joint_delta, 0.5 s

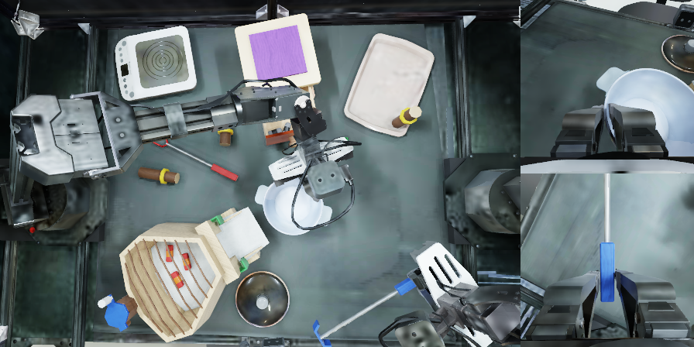R joints 32 -23 40 -1 61 2, -138 -249 151, -9 16 -98, 85 52 1, 14. L joints 17 42 -22 -50 72 102, 10 -92 82, -69 -27 -67, -36 93 0, 2. Camera -1 5 702, 9 3 -100, 0 -100 -3

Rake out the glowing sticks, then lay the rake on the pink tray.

R500500500500500500486 L500507496503517492498
